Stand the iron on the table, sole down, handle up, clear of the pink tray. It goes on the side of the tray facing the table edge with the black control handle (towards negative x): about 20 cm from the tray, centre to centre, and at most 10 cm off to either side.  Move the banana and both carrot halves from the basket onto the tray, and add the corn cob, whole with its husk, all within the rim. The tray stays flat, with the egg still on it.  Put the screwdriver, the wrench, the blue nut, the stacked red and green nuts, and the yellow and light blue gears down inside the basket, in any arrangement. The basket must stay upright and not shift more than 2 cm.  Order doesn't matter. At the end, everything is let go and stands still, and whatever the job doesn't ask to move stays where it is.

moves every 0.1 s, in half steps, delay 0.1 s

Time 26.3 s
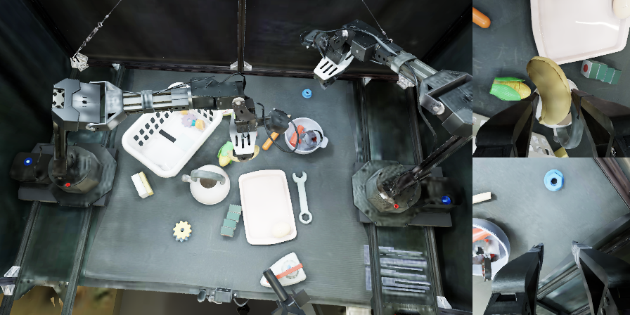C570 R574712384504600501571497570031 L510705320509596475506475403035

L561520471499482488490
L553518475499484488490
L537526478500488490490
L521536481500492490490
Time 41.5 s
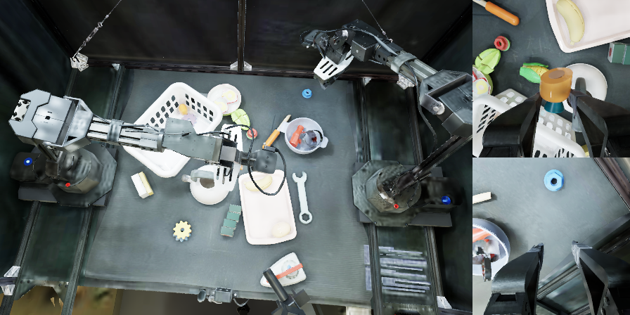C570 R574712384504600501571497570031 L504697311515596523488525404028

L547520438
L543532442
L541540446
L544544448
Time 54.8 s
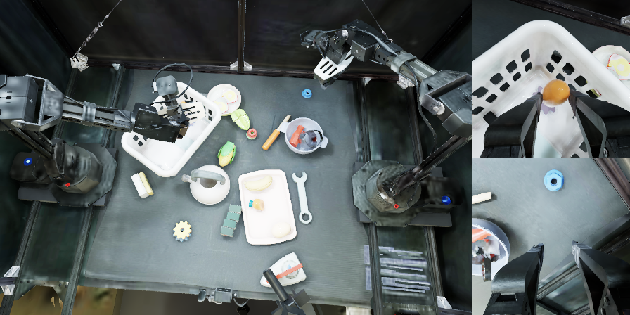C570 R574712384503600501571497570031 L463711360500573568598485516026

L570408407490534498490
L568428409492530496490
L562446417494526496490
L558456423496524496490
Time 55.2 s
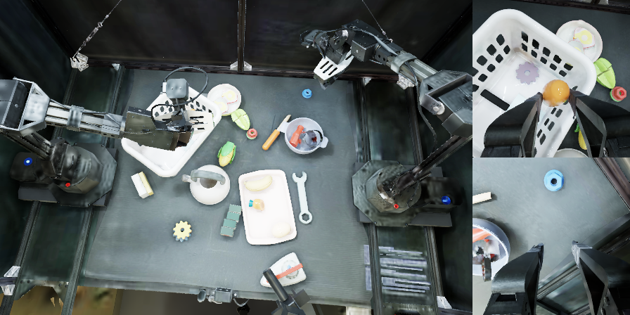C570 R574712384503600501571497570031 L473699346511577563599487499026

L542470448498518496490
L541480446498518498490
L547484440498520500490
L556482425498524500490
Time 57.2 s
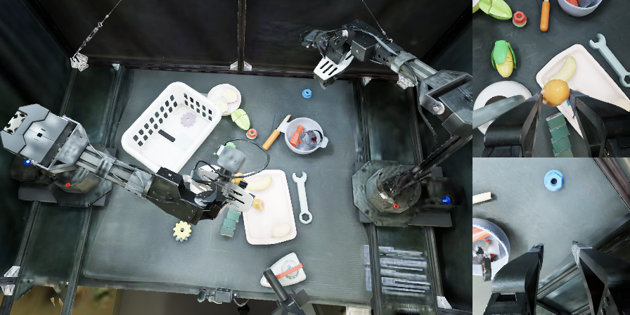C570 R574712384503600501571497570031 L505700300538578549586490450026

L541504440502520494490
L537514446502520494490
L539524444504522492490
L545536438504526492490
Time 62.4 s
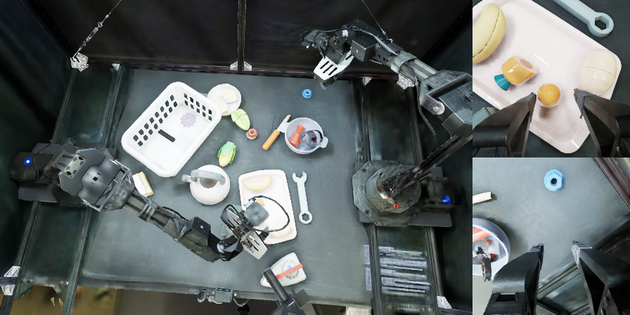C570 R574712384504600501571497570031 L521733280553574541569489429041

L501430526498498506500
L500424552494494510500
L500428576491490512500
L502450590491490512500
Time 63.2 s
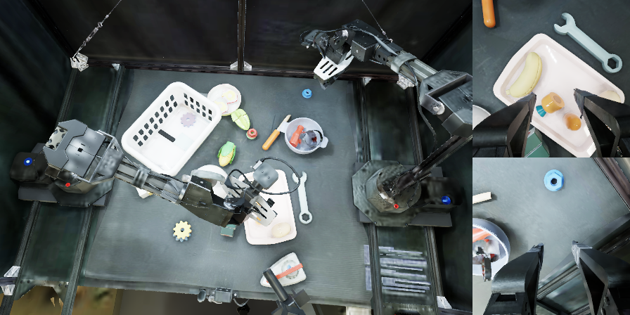C570 R574712384504600501571497570031 L522714298544582538574492433041

L501492566494496508500
L502490580492494510500
L503494566494494508500
L503496568494492508500
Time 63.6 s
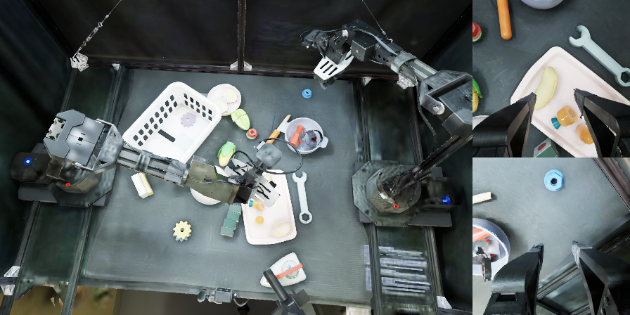C570 R574712384504600501571497570031 L522712309539585536576493435041

L503496568494494510500
L504494580493494512500
L501502566494494508500
L503512566494494510500
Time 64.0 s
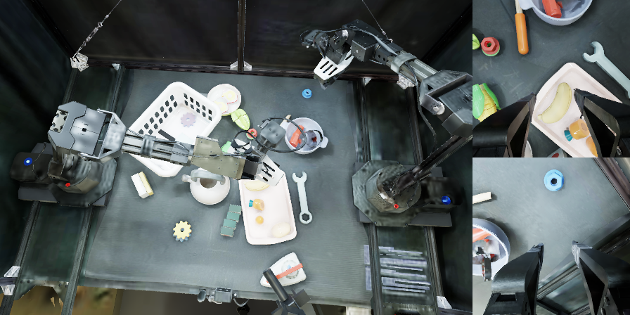C570 R574712384504600501571497570031 L522708322534588535578494438041

L505518568495496512500
L506522578493494514500
L508544588493490514500
L510562584493492516500
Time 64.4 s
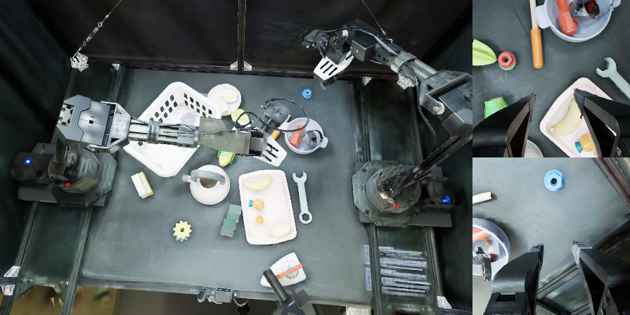C570 R574712384504600501571497570031 L524707331530590533580496440041

L509564558495494514500
L510566538495496512500
L509568524496498510500
L509570520496498508500
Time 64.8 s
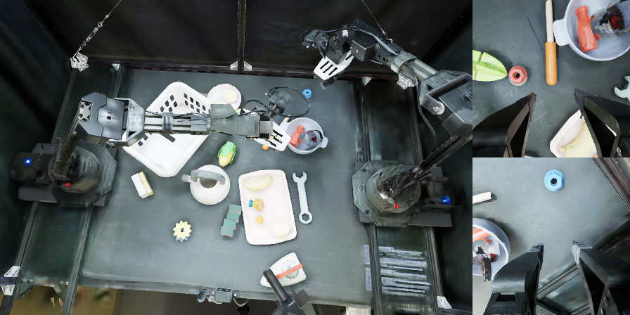C570 R574712384504600501571497570031 L526714340524592531582498443041

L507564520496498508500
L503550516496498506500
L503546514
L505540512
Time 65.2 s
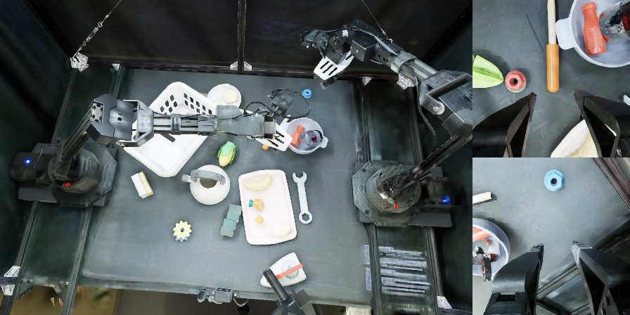C570 R574712384503600501571497570031 L527720342522593530583499444041

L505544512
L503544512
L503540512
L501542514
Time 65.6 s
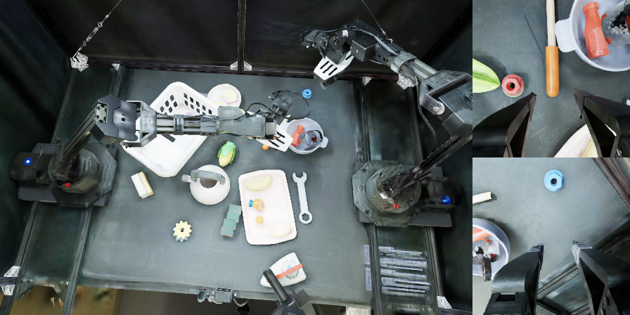C570 R574712384503600501571497570031 L528723343522593530582499443041

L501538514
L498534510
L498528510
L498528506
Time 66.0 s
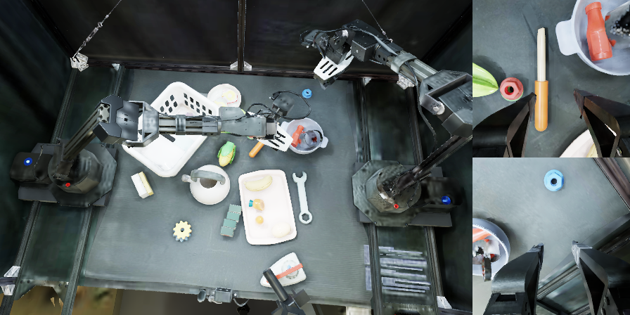C570 R574712384503600501571497570031 L528725344522593530583499444041

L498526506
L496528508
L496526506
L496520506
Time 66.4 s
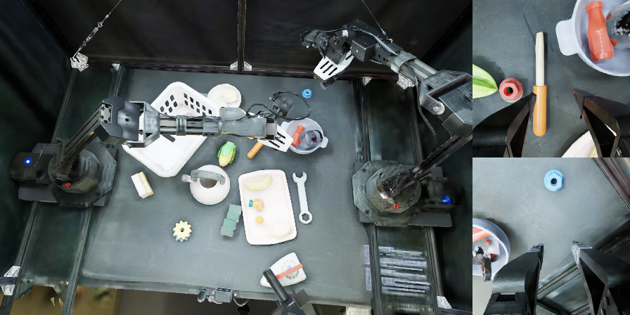C570 R574712384503600501571497570031 L528726344521593530583499444041

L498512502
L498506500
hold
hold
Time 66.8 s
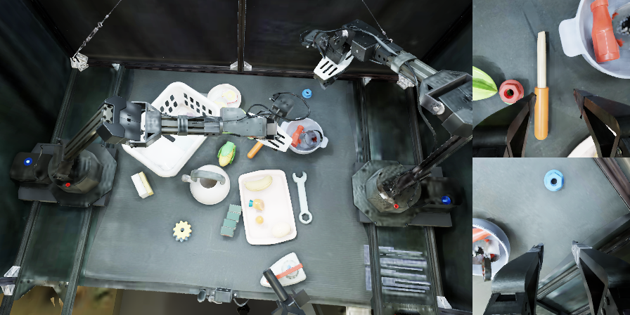C570 R574712384503600501571497570031 L528728345520593529583500444041

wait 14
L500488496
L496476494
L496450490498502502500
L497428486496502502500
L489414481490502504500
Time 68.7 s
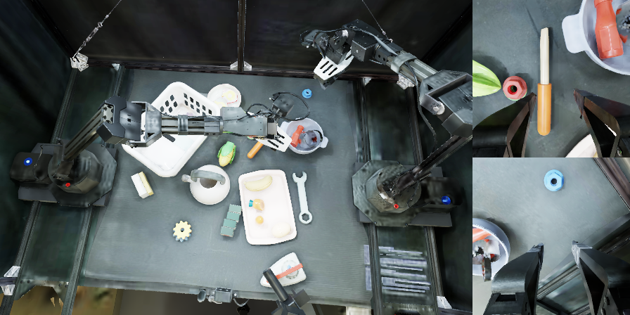C570 R574712384503600501571497570031 L527726344517594529583502444041

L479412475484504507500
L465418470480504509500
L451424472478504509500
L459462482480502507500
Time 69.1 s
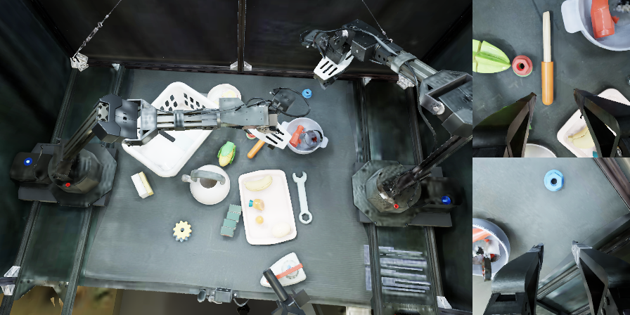C570 R574712384503600501571497570031 L522716340510598519581503441041

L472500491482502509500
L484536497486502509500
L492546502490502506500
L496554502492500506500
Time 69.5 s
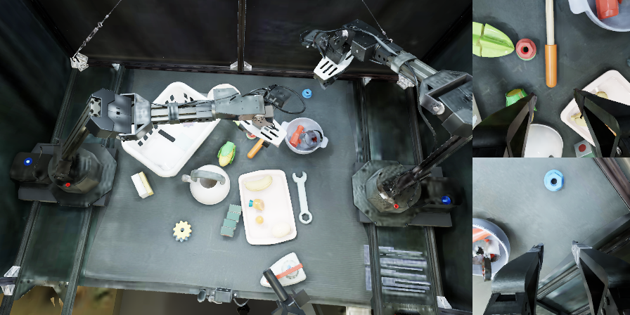C570 R574712384503600501571497570031 L518715338507599510580501440041

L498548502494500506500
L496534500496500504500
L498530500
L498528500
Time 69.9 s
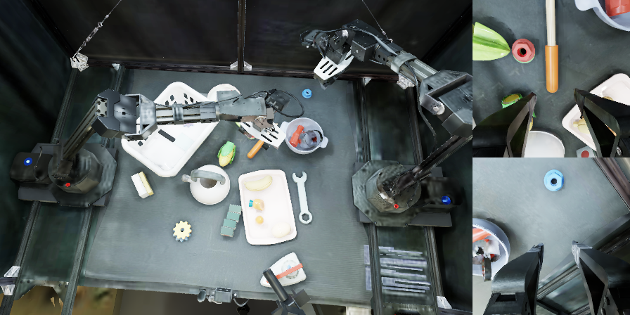C570 R574712384503600501571497570031 L518721339505600507580501440041

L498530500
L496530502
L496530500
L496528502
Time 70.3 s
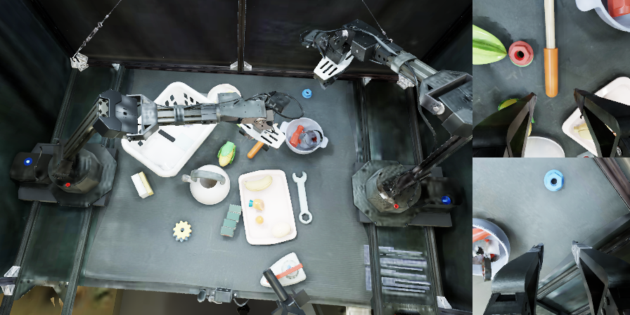C570 R574712384503600501571497570031 L519724339505600507580500440041

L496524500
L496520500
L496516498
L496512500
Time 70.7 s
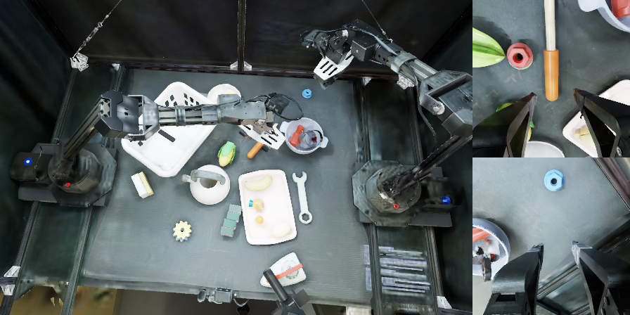C570 R574712384503600501571497570031 L519726339505600507580500440041

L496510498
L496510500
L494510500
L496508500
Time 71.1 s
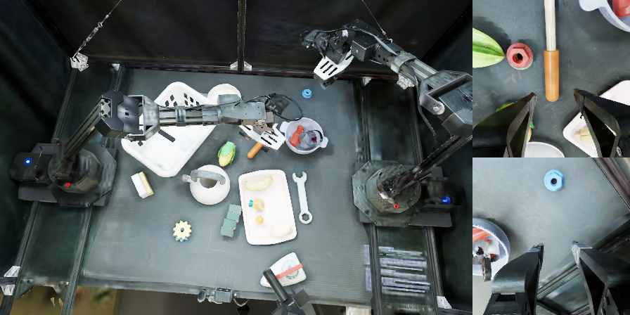C570 R574712384503600501571497570031 L518727339505600507580501440041

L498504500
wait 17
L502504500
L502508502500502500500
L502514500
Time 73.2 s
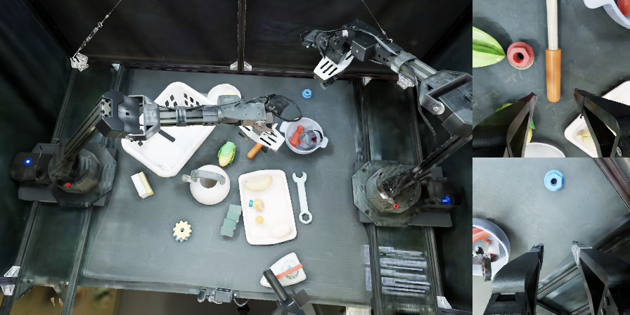C570 R574712384503600501571497570031 L518728339504600507580501440041

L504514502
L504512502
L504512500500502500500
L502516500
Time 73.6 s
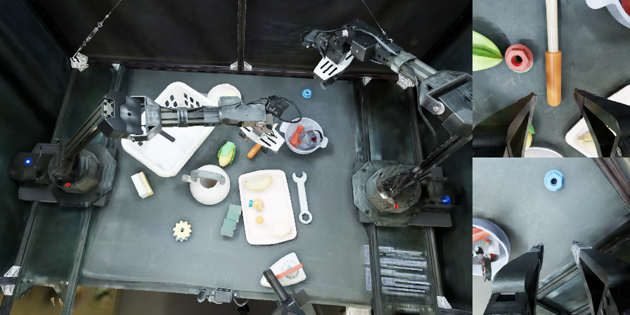C570 R574712384503600501571497570031 L518730339503600507580501439041

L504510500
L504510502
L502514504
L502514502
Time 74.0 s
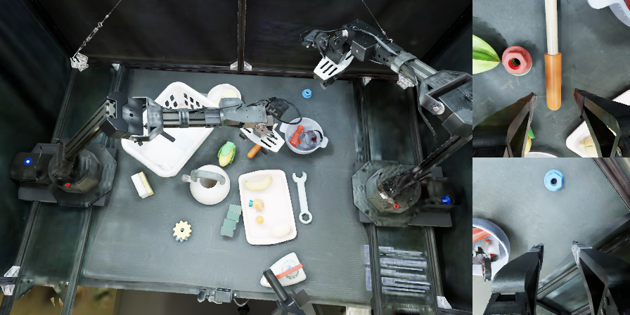C570 R574712384503600501571497570031 L518732339503600507579501439041

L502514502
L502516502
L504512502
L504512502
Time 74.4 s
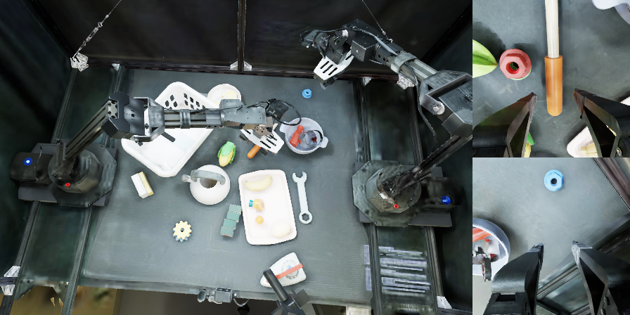C570 R574712384503600501571497570031 L519735340503600506579501439041

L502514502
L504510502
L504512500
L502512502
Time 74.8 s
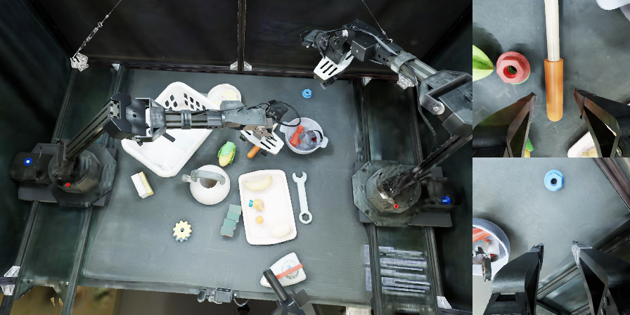C570 R574712384503600501571497570031 L519737340503600506579501439041

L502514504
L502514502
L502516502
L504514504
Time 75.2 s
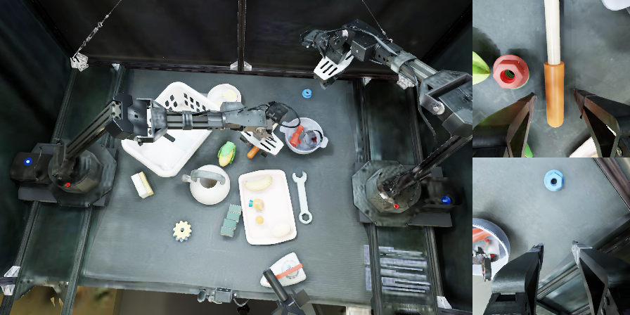C570 R574712384503600501571497570031 L519739340503600506579501439041

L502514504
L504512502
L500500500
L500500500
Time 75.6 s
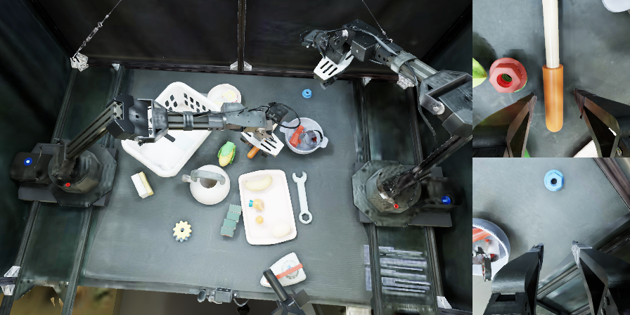C570 R574712384503600501571497570031 L519740340504600506579501439041

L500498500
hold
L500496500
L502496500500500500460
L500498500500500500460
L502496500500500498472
